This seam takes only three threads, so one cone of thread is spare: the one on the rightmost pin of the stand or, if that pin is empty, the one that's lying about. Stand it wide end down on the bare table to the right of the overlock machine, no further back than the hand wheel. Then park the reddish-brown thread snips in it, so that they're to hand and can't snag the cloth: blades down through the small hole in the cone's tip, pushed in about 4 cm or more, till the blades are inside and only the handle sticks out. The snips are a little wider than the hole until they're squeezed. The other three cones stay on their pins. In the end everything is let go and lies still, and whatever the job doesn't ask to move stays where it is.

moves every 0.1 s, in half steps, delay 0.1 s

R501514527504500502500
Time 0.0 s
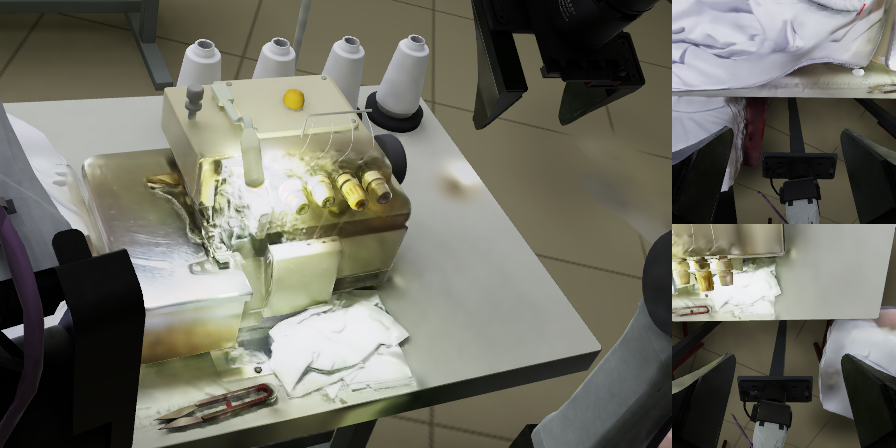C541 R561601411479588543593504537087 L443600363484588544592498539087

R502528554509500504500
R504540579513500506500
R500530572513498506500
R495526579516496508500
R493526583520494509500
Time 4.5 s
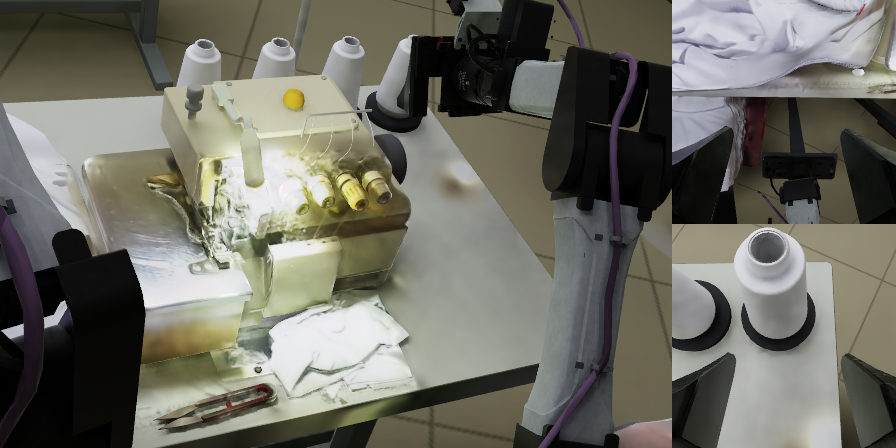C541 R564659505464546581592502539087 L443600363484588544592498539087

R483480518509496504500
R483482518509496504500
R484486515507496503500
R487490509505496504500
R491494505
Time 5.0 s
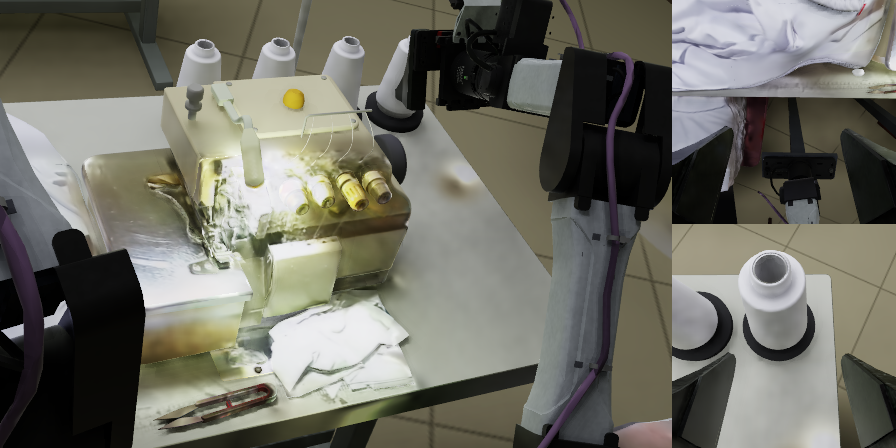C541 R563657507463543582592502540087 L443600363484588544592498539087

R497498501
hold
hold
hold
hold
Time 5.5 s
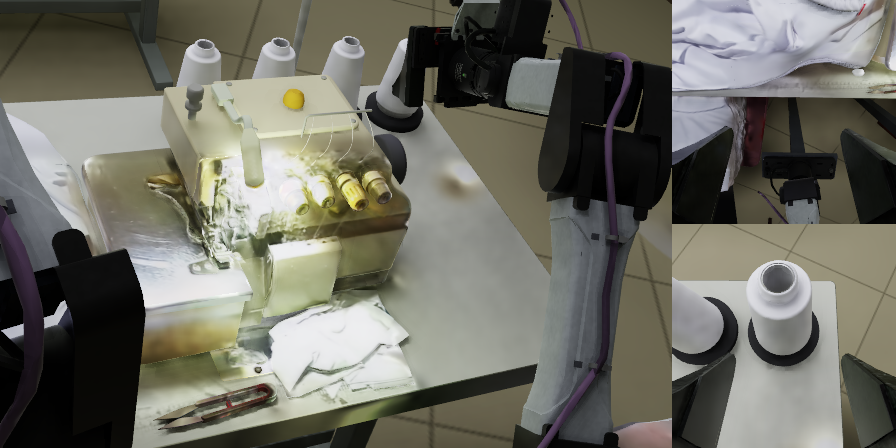C541 R562657507462542582591503541087 L443600363484588544592498539087

R487502518502502501500
R474500532506502501500
R473498534506502501500
R475504530506502501500
R486504531506504501500
R496504533506506501500
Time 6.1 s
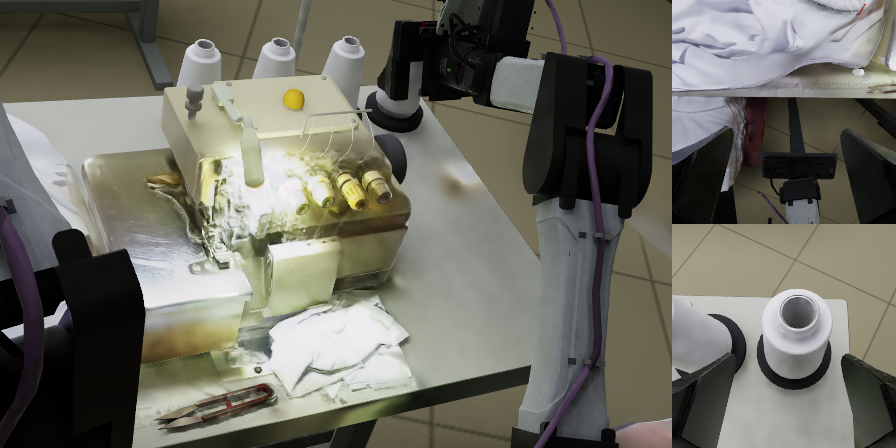C541 R556658513459538583590503543087 L443600363484588544592498539087

R500504529504506500500
R498502523504506500500
R497502521505506498500
R498502519503506497500
R497502521503506497500
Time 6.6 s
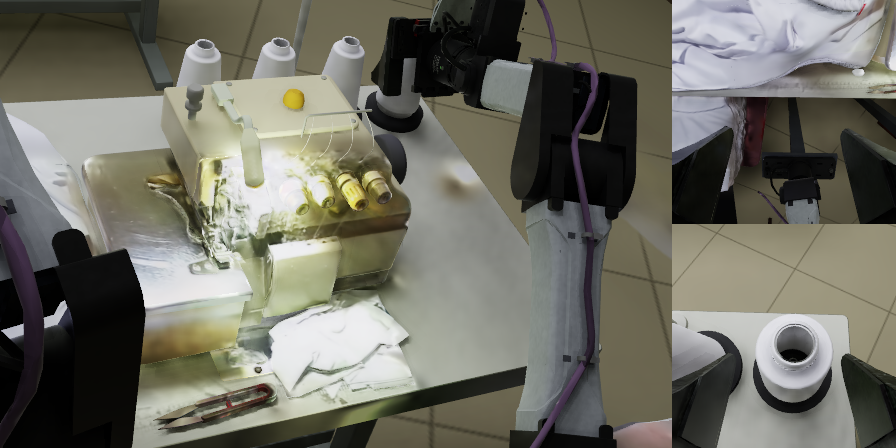C541 R555659517459536584590503543087 L443600363484588544592498539087

R500504520503506499500
R502504514503506499500
R505506509501506498500
R506504507501506498500
R506500507501506498500
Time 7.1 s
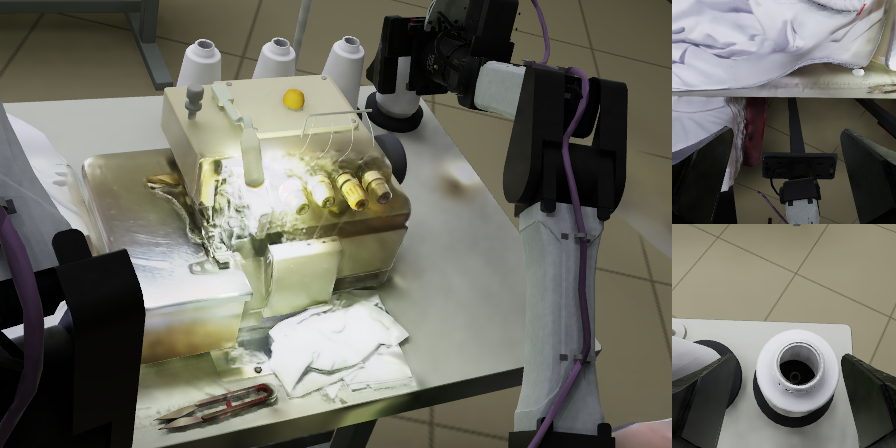C541 R554660519458535584590503544087 L443600363484588544592498539087

R506498505501506498500
R506498505501506498500
R505500504501506498500
R503500503
hold
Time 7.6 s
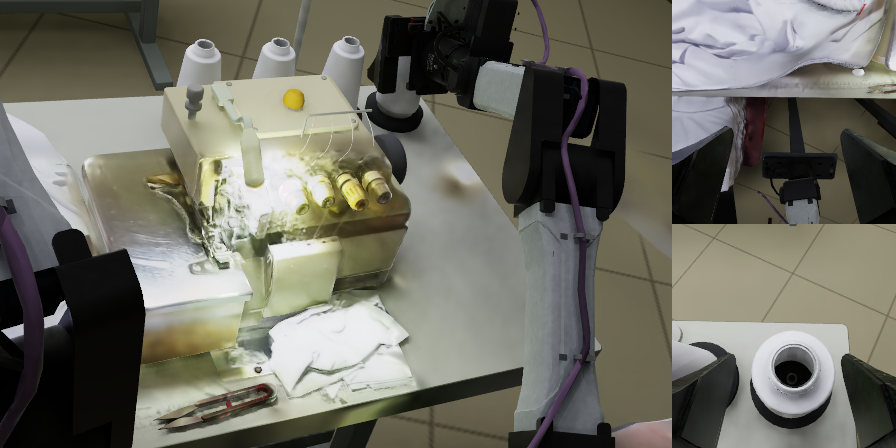C541 R554660520460535585591502541087 L443600363484588544592498539087

hold
hold
hold
R500500500500500500460
R500500500500500500460
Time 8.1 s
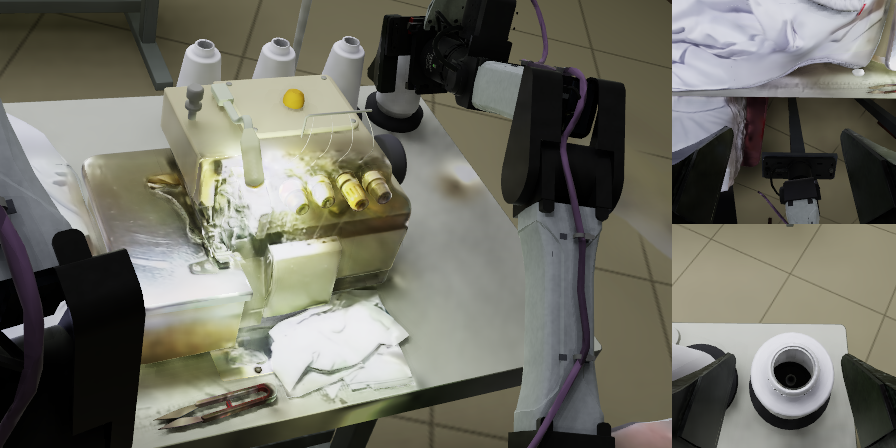C541 R554660520461534585591502541080 L443600363484588544592498539087

R500500500500500500460
R501500498500498500460
R501500498500498500460
R501500498500498500460
R501468498
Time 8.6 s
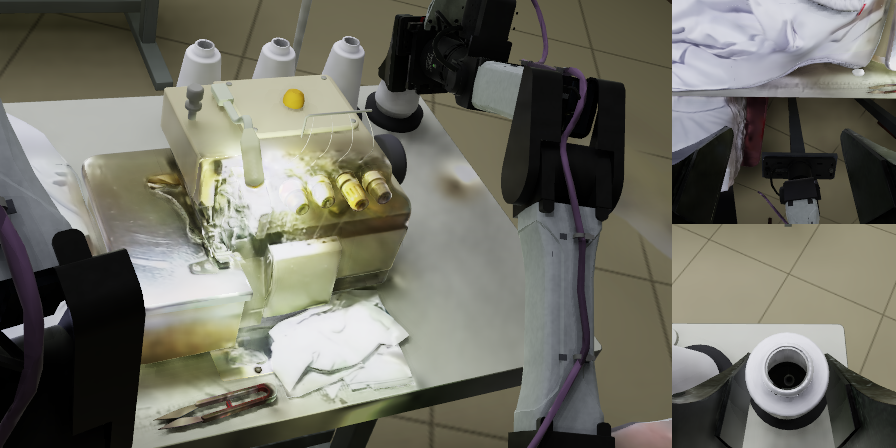C541 R555660520462534586592502540055 L443600363484588544592498539087

R499436497
R500406496
R500380496
R500368491
R501360487
R503362475
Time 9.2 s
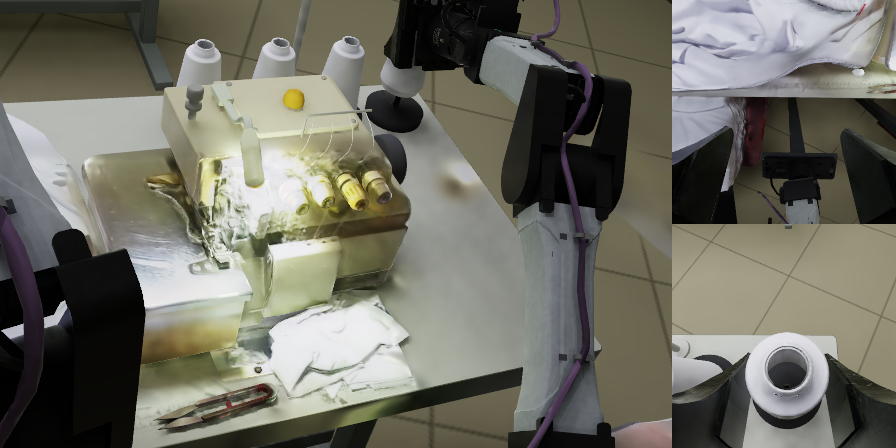C541 R555650522462535585592502540055 L443600363484588544592498539087

R503368464
R506382443
R508378431
R509384433506498501490
R508396444509498500490
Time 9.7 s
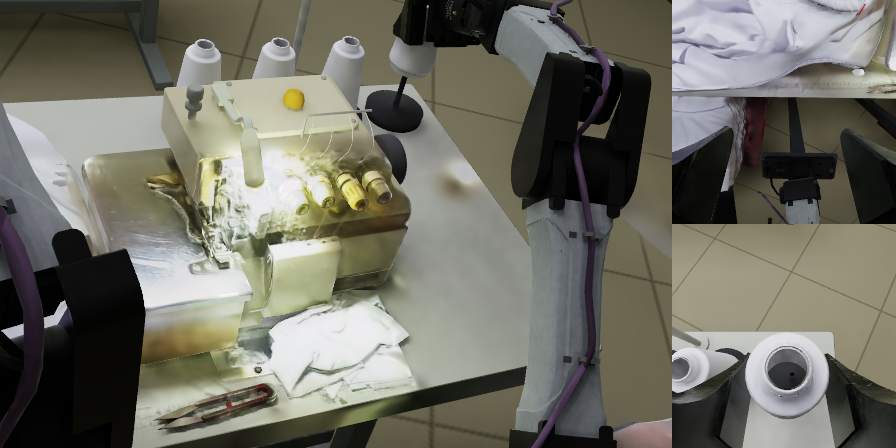C541 R555638515462539584592503540055 L443600363484588544592498539087

R508416458511498501490
R507440461506498501490
R507442466509498500490
R507430470511498501490
R507416470515498500490
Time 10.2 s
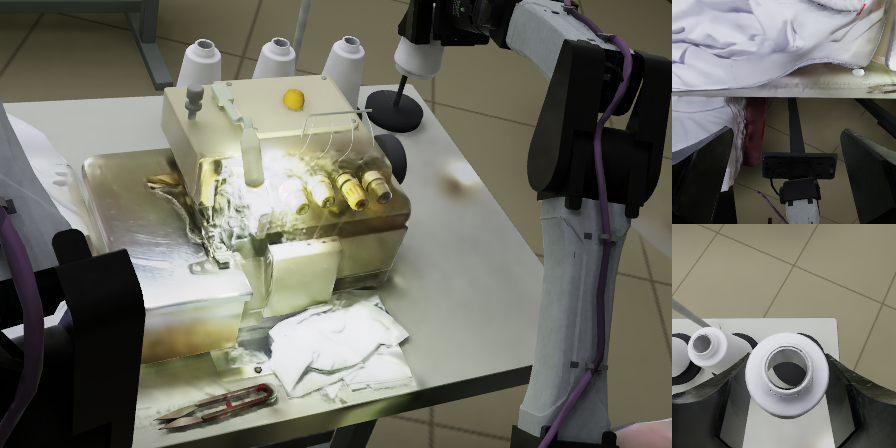C541 R555638510462541583592504540055 L443600363484588544592498539087

R506406477517498501490
R505408480519498502490
R505414485519498502490
R504422486517498501490
R502426486515498500490
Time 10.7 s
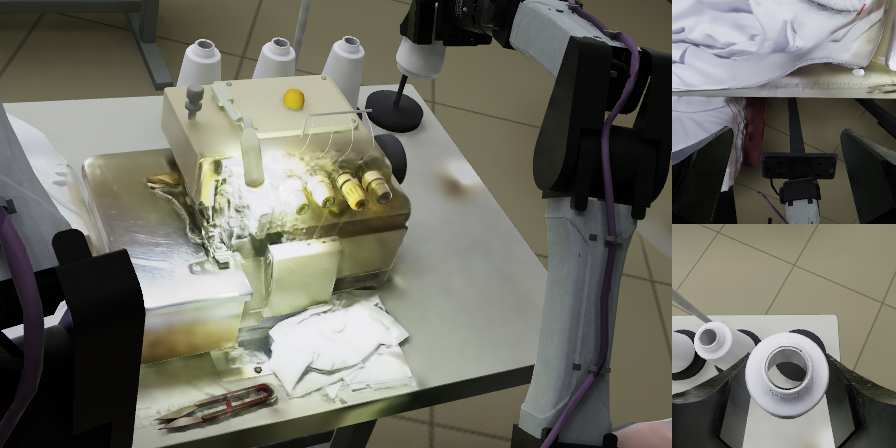C541 R555636508462541583592504540055 L443600363484588544592498539087

R501424487515498500490
R501426487515498500490
R502436492513498500490
R500458496509498500490
R501488498
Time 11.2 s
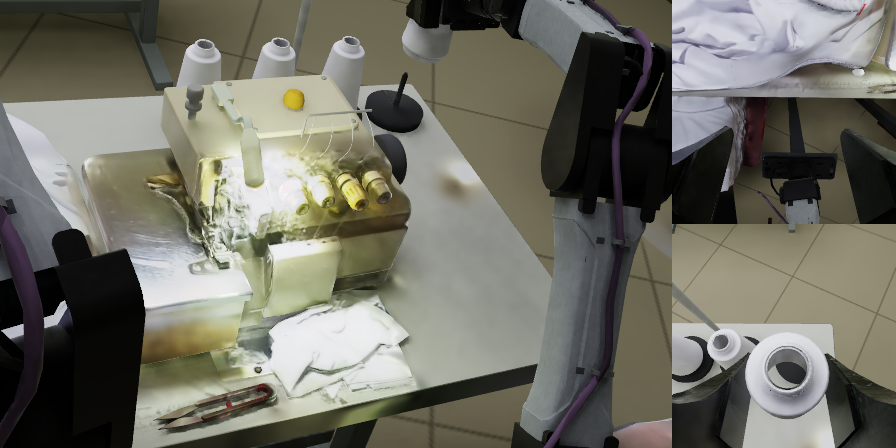C541 R555626507461535585591502541055 L443600363484588544592498539087

R502512501
R504518502
R504518502
R504518502
R504518502
R502518501
R502516501
R500516500
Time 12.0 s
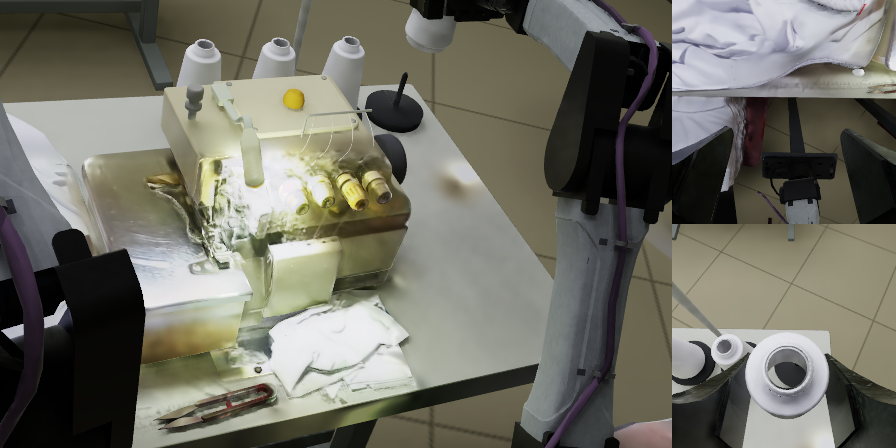C541 R555624507461533586591501541055 L443600363484588544592498539087

R500516500
R500516500
R500516500
R500516500
R500514500
R500514500
R500512500
R500508500
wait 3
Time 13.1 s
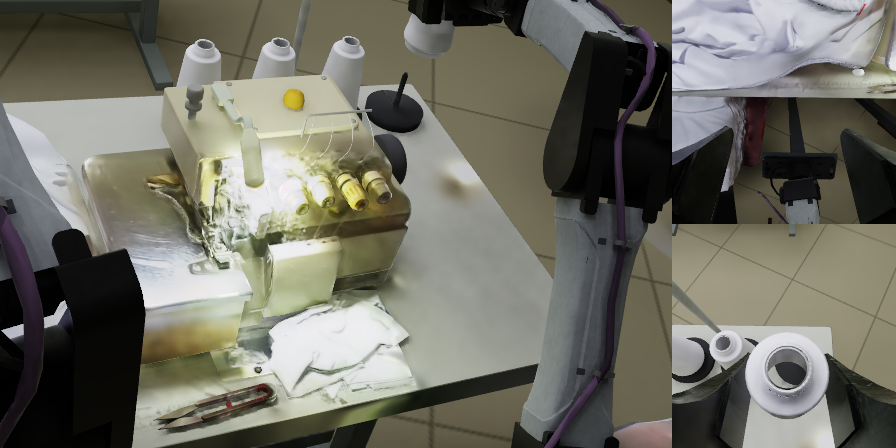C541 R555626507461535585591502541055 L443600363484588544592498539087

hold
R508508473498488499490
R516516446495476496490
R518514442495474496490
R518478431502470496490
R512440422512464497490
R502428419514462498490
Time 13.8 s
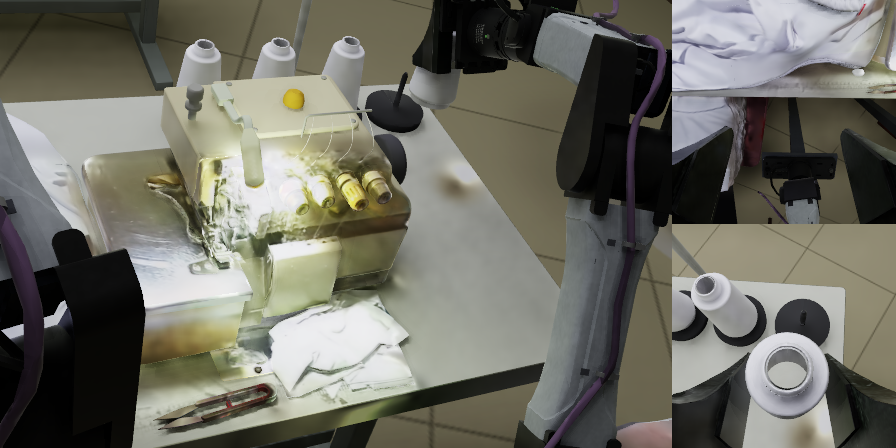C541 R560641499453545576587506550055 L443600363484588544592498539087

R502438413513460500490
R503458411510458498490
R504478405505458498490
R504486401504460500490
R503488398504460500490
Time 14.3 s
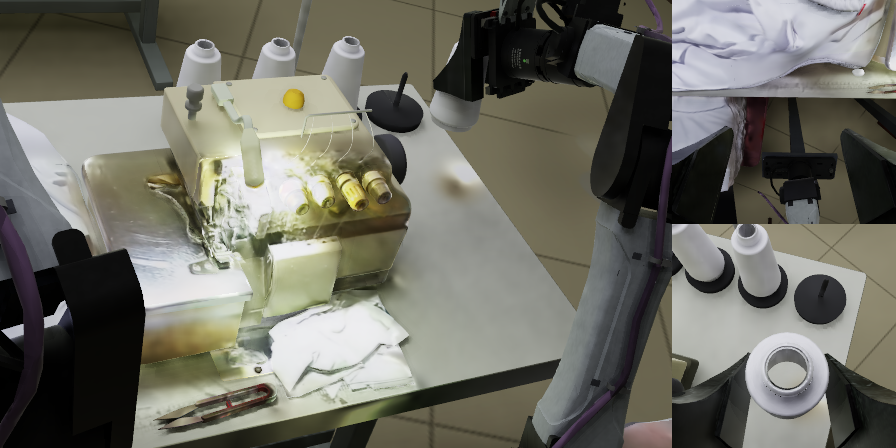C541 R566640484438545565574504567055 L443600363484588544592498539087

R499486396505458503490
R498484398509460504490
R497492395509460504490
R496498393508462506490
R496504399508464506490
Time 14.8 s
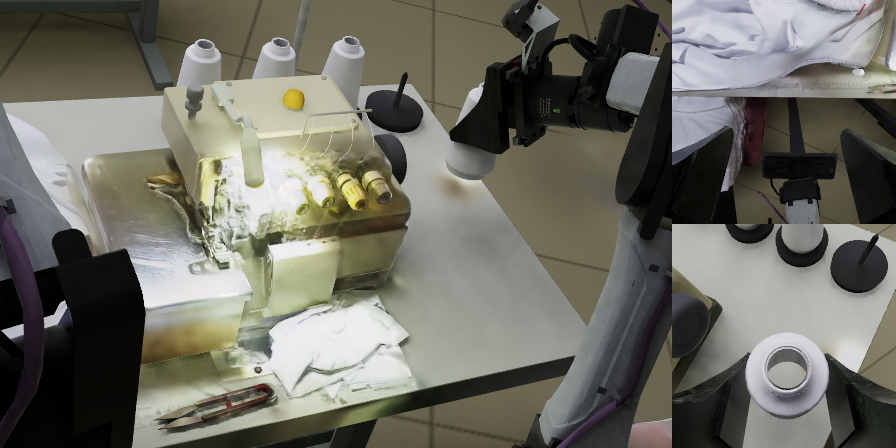C541 R570646468427545552560504580055 L443600363484588544592498539087

R492508406507468508490
R489508414507470508490
R485500427507476510490
R482496443507480510490
R480496458507486510490
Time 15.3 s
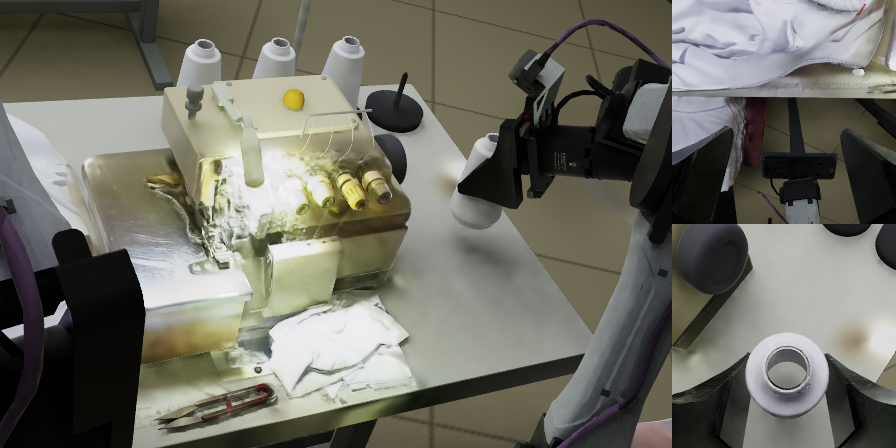C541 R572654456421544543549503587055 L443600363484588544592498539087

R480496467504488511490
R482496472502492510490
R486494478503492508490
R488498479502494510490
R487498481502494510490
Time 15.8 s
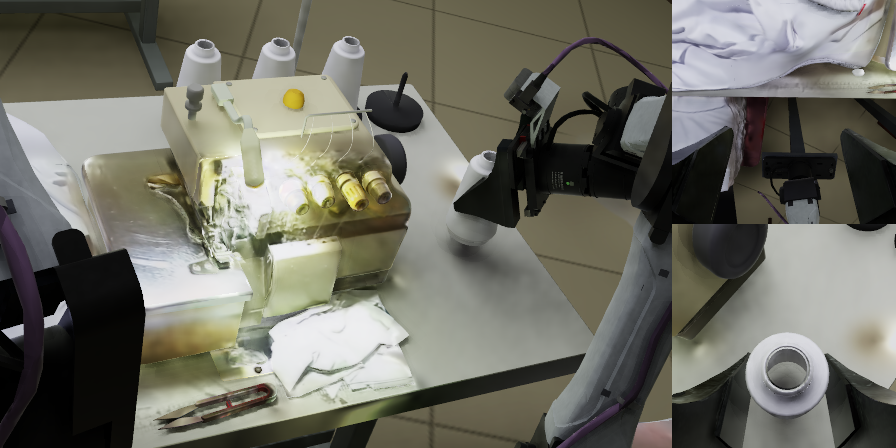C541 R571657454420543541546501589055 L443600363484588544592498539087

R487502481499494511490
R486502483499494511490
R485500484499496511490
R485500484498496510490
R487498485498496510490
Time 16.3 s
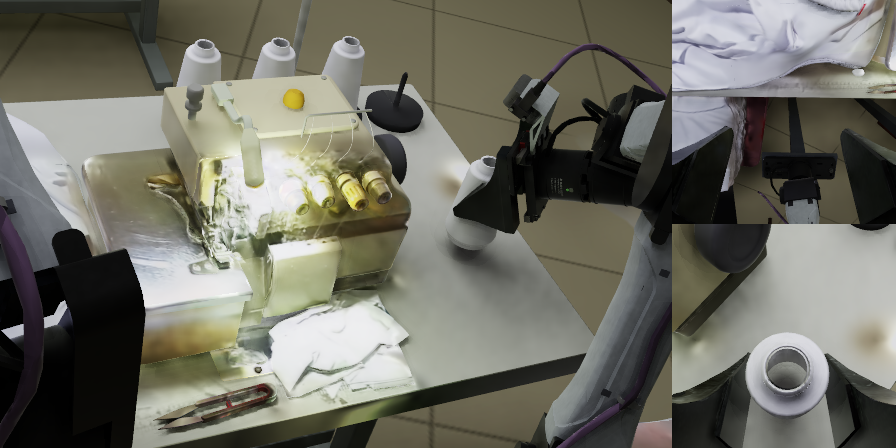C541 R571658453419543541545500589055 L443600363484588544592498539087

R486494487498496510490
R486494487498496510490
R487494485498496510490
R489496486498496510490
R492498490497498507490
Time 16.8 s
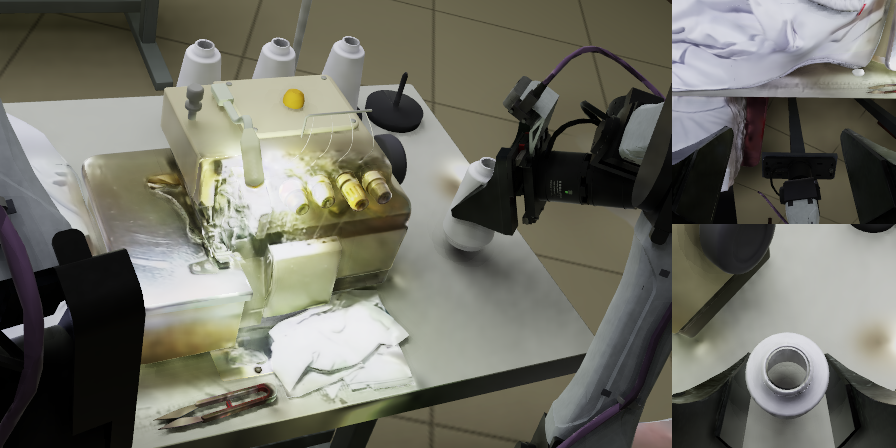C541 R570658452418541540544500590055 L443600363484588544592498539087

R495498491
R496500494
R498502495
R500500496
hold
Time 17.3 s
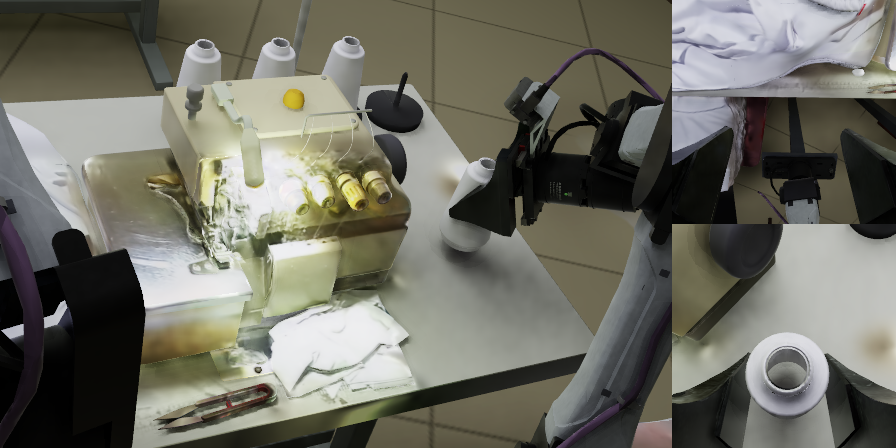C541 R569658452417539539543501590055 L443600363484588544592498539087

R499506497
R499512497
R499514497
R502516501
R501518503
R502520505
R503522508
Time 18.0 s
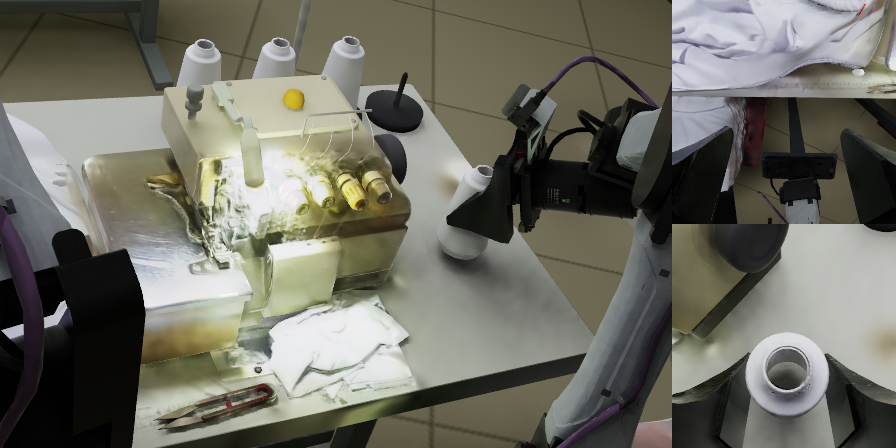C541 R569660450416539538543504590055 L443600363484588544592498539087

R504522511
R504520511
R504520511
R504522511
R503520512
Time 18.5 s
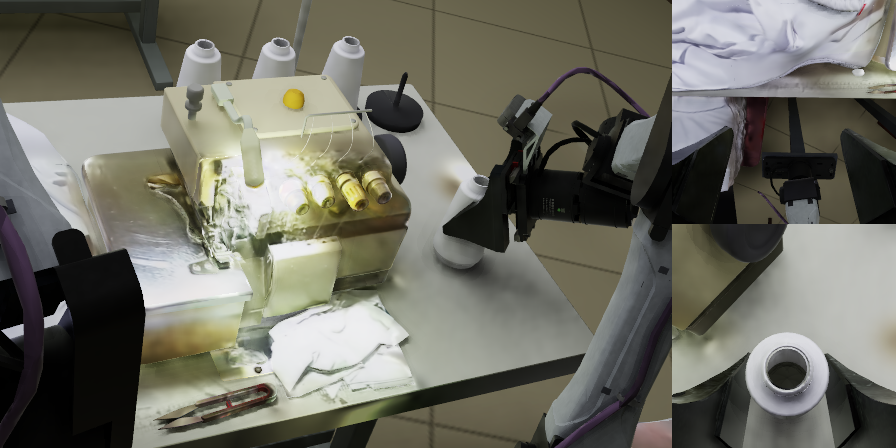C541 R569663450416539538543505590055 L443600363484588544592498539087

R504524511
R505530509
R500500500500500500490
R500500500
hold
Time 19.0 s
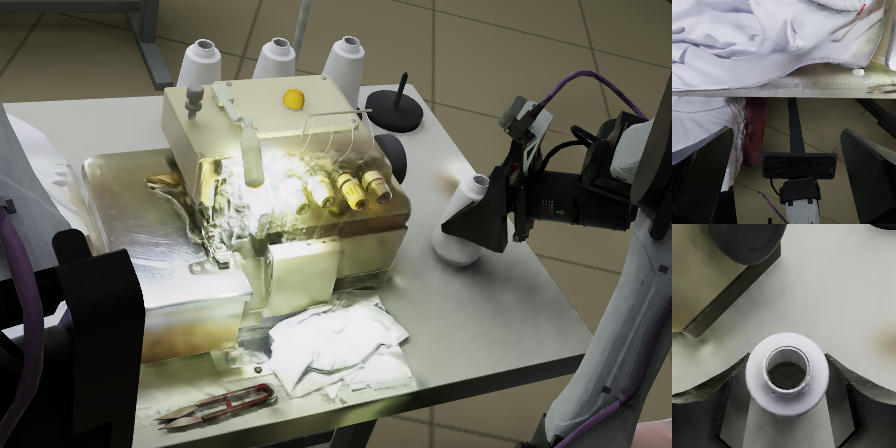C541 R569663451415537538542503591055 L443600363484588544592498539087

hold
R502502501501500498533
R502500501501500498533
R501500503501500498529
R502502501
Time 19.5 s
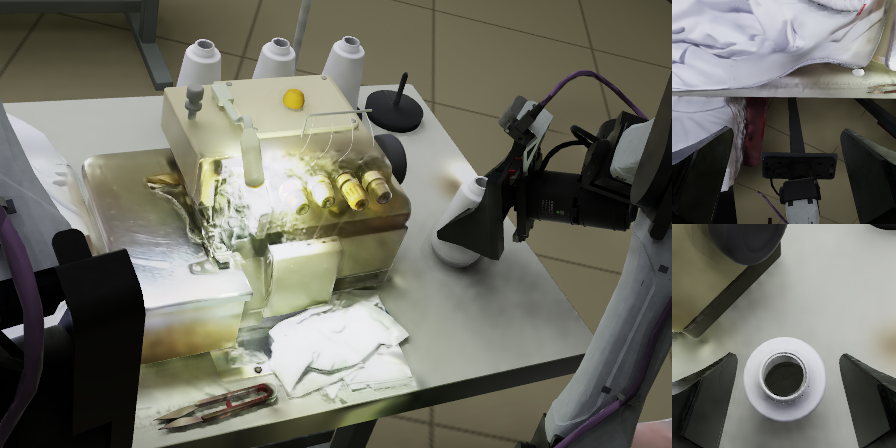C541 R569663451415537538542503591085 L443600363484588544592498539087

hold
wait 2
R522484490
R544468481
R567448469
R578428465
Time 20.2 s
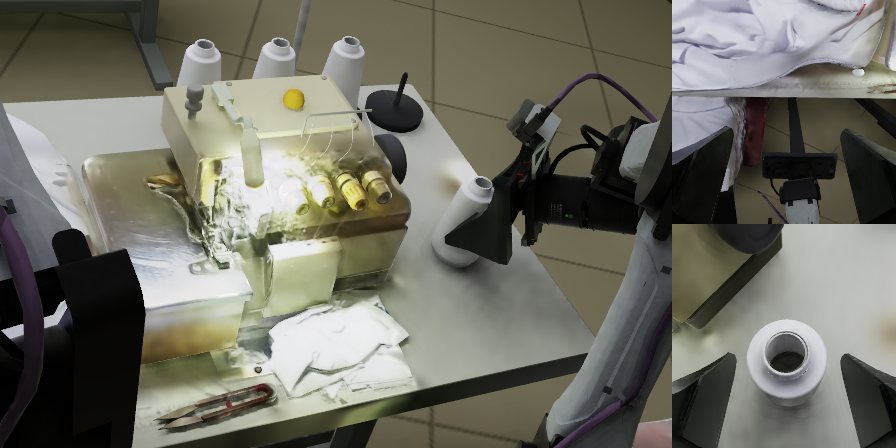C541 R573662449416538539543504590086 L443600363484588544592498539087

R545442468
R513464473498494504500
R489484477496494505500
R483486485497494505500
R487486494500496504500
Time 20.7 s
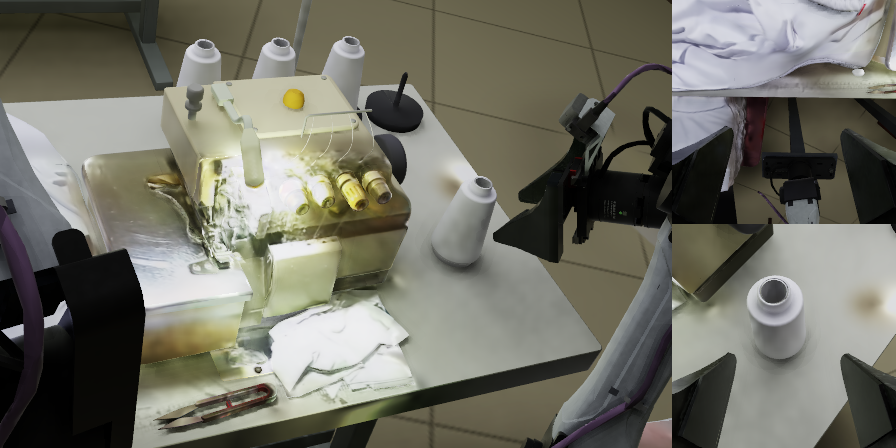C541 R583656445417539540545502590086 L443600363484588544592498539087

R488486497
R491488500
R495488502
R497490503
R499494502
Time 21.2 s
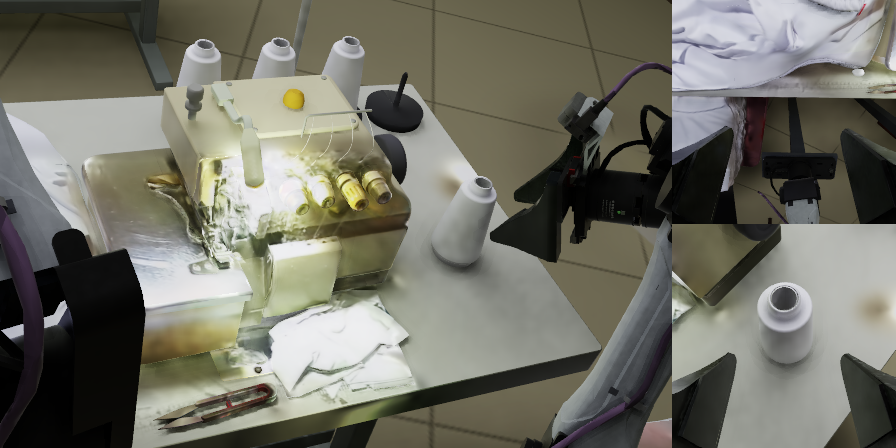C541 R581655445416537539543503590086 L443600363484588544592498539087

hold
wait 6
R504488473501500489494
R505478445501500478494
R507474417498500471500
R507490426495500473500
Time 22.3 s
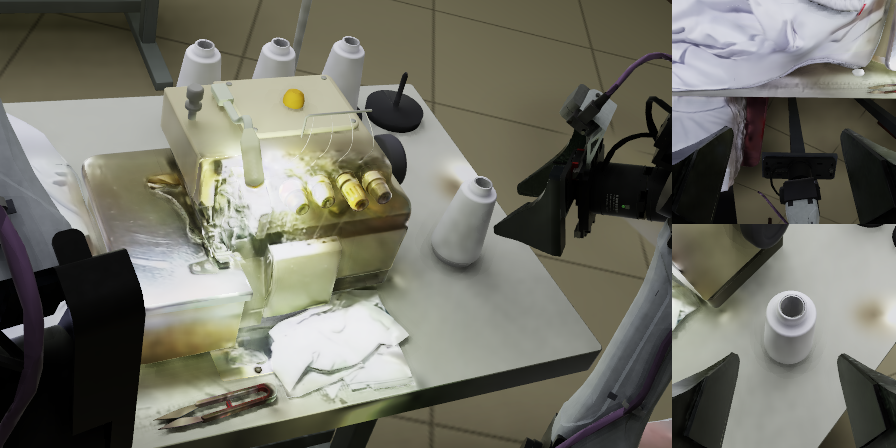C541 R580648440418540540542496591081 L443600363484588544592498539087

R500508423488496473493
R492522417485494471493
R482526401483492466495
R471518401486490463493
R459518406488486464493
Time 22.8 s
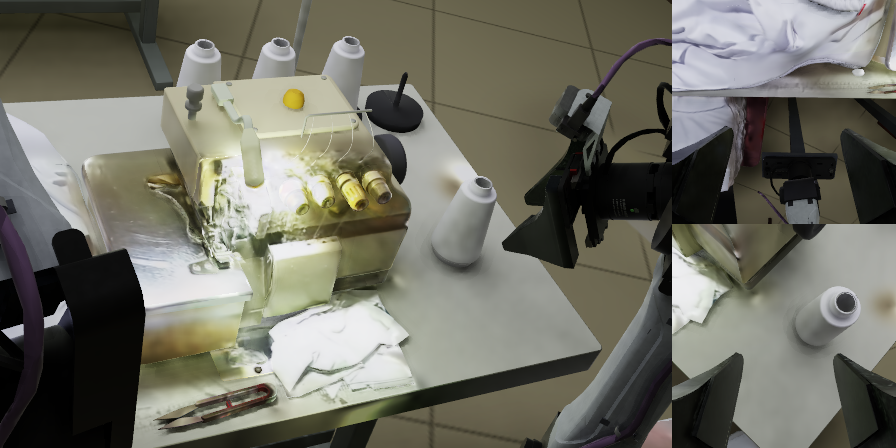C541 R578644428424552538538489592073 L443600363484588544592498539087

R455526411485484465495
R455534416483484466493
R453538419481486465493
R453536421483486466500
R476536443483494475500
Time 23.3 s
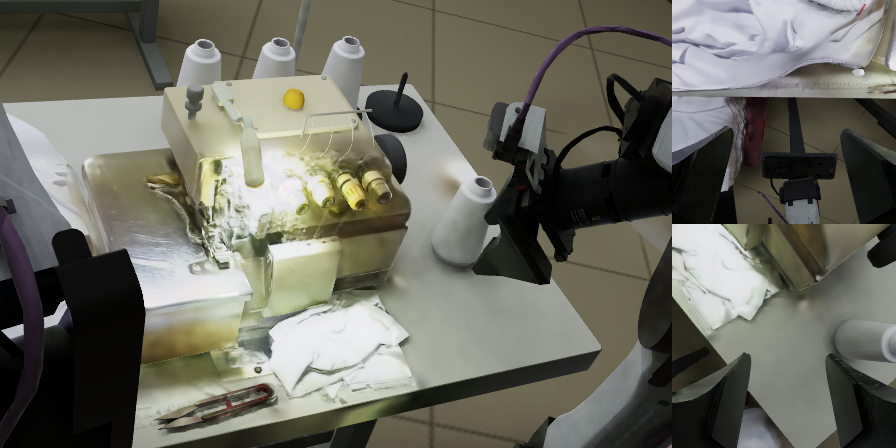C541 R565642414430566527520482596061 L443600363484588544592498539087

R480536449483496475493
R473540448482494472493
R457540436484488468500
R473532453490494473500
R479532460491498472493
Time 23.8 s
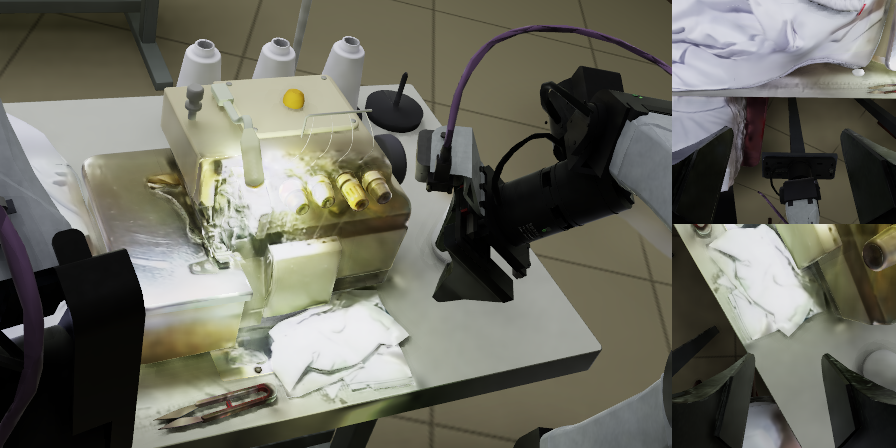C541 R552643402436575515504483598055 L443600363484588544592498539087

R473536463492498470493
R458540457493490468500
R475534473495498473500
R476534485499502473493
R466534487504500473493
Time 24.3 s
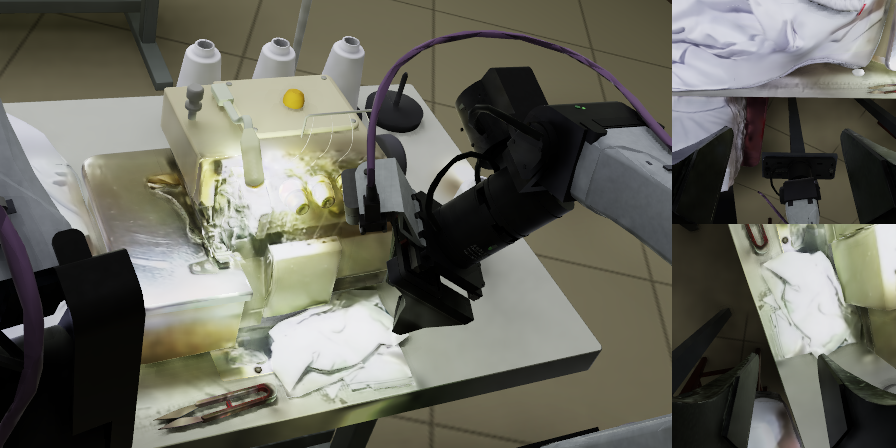C541 R542645391446584503489489599046 L443600363484588544592498539087

R448536478504492471500
R464534492505498476500
R464538501505502476500
R454536505509500476500
R435536499512494475500
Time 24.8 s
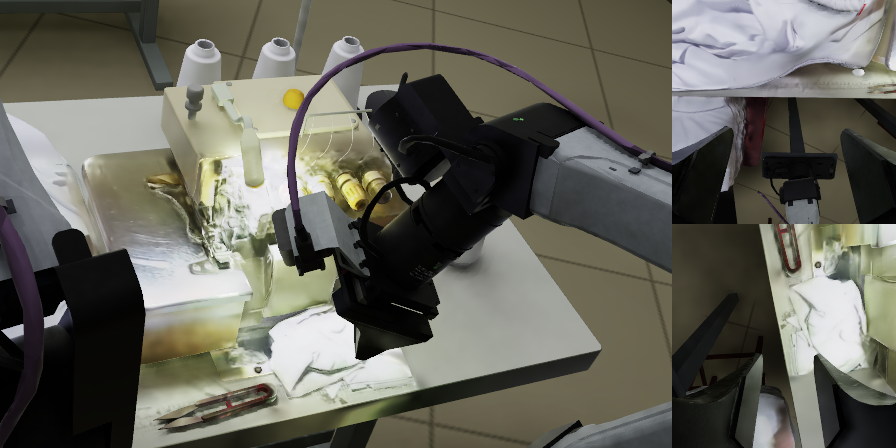C541 R533649383455589496475492597042 L443600363484588544592498539087

R447526511513498482500
R441524528516502485500
R433530531516500485500
R422538530516496483500
R433534526515496487500
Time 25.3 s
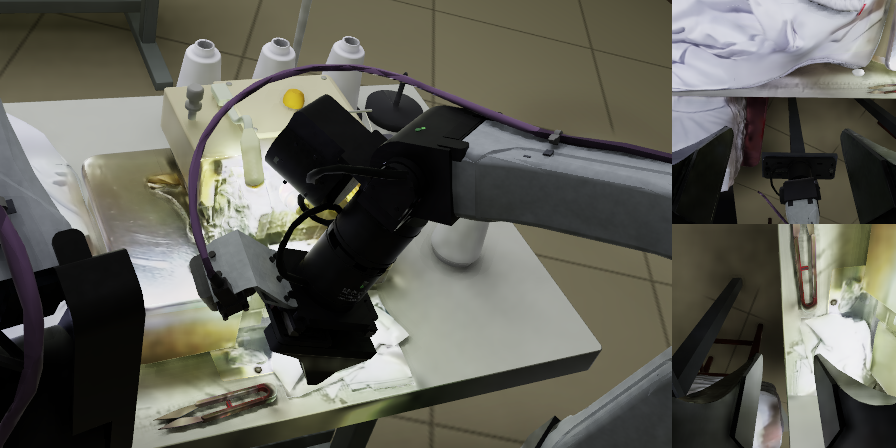C541 R522654378468594491464497593042 L443600363484588544592498539087

R453538536515502491500
R466538540515506496500
R471542539513506495500
R473542534512504497500
R477540531512504497500
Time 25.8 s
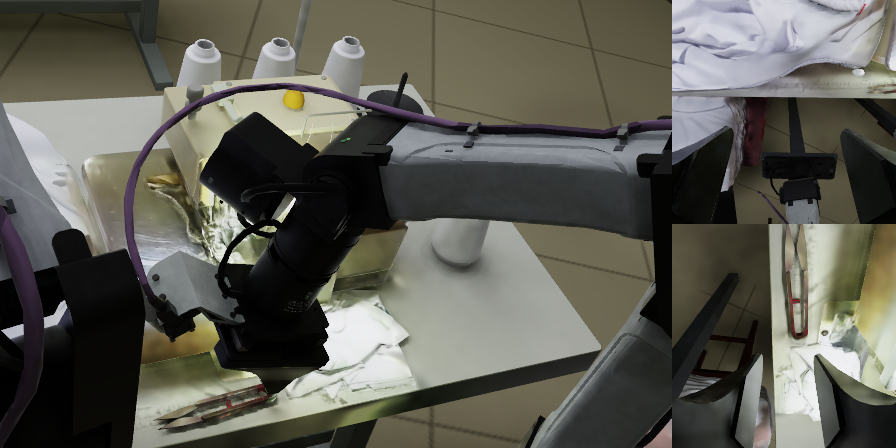C541 R515660379472596491460497592042 L443600363484588544592498539087

R481536531512504497500
R485538528511504494500
R487540527510504493500
R490540526510504493500
R490538526511504494500
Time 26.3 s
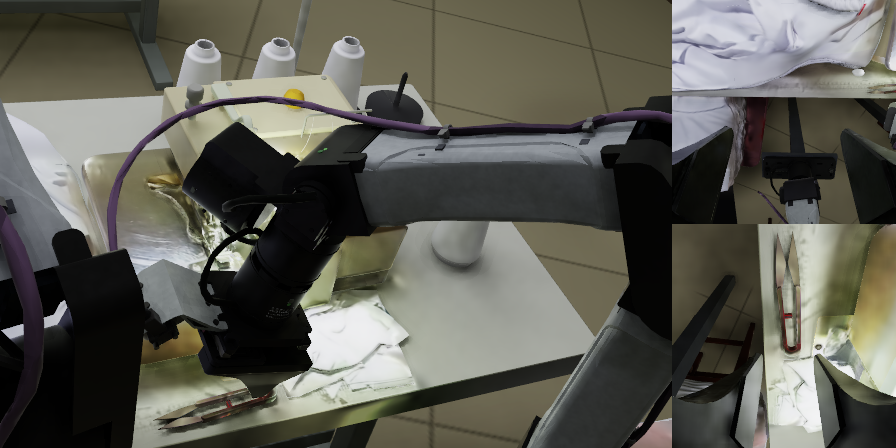C541 R512663380472596491459497591042 L443600363484588544592498539087

R493532525511504494500
R495528524510504493500
R501526522510504493500
R501526522510504493500
R501524522510504493500
